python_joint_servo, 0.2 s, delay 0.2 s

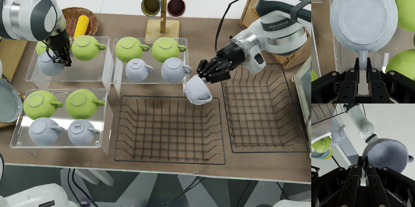R joints -22 14 29 -114 60 73 81, 388 -75 263, -63 76 -14, -70 -49 51, 6. L joints 22 -7 -25 -120 0 113 -93, 513 377 181, -2 6 -100, 100 4 -2, 12. Camera -8 4 855, 47 6 -88, 6 -100 -3
right.servo_j([-0.377, 0.237, 0.512, -1.985, 1.041, 1.278, 1.409])
right.gripper.move(0.006)
left.servo_j([0.378, -0.121, -0.430, -2.102, 0.001, 1.975, -1.625])
left.gripper.move(0.012)

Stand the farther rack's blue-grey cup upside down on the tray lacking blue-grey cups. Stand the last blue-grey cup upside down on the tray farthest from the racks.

right.servo_j([-0.384, 0.215, 0.511, -2.000, 1.078, 1.263, 1.423])
right.gripper.move(0.000)
left.servo_j([0.380, -0.121, -0.435, -2.106, 0.012, 1.990, -1.642])
left.gripper.move(0.000)
